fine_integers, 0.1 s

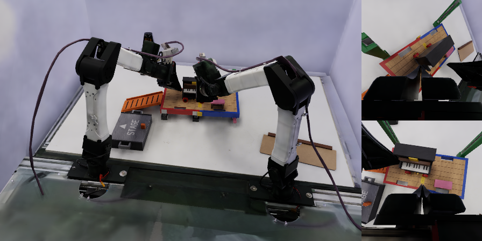R 341 -14 119, 81 23 -54, 25 -97 -5, 0. L 408 87 113, 49 -70 -52, -54 -71 44, 0. Camera -714 -79 863, 77 11 -63, 14 -99 0
34100,-1396,11944,-26046,-2877,-14129,0,40759,8729,11329,22307,-4691,9369,0

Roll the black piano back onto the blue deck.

30286,-5221,13392,-27494,-2227,-13167,0,41277,8593,11606,22411,-4394,9744,0
